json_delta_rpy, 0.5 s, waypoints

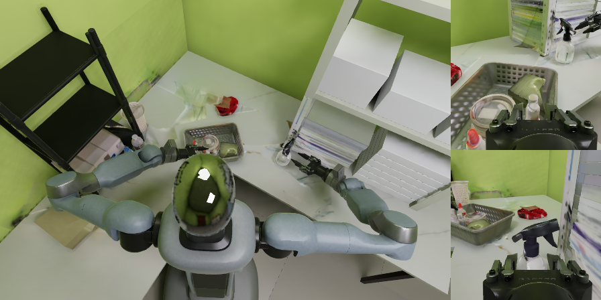R 459 -384 123, 66 67 -34, 71 -70 0, 49. L 473 49 100, 37 -80 -47, -91 -43 0, 36. Camera -179 -41 1287, 49 0 -87, 5 -100 2

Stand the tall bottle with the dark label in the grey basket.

{"right": {"position": {"x": 0.0, "y": 0.0, "z": 0.1}, "rotation": {"roll": 0.0, "pitch": 0.0, "yaw": -0.1}}, "left": {"position": {"x": -5.7, "y": 49.2, "z": 50.9}, "rotation": {"roll": -0.1, "pitch": -0.2, "yaw": 7.7}, "grip": 0.35}}
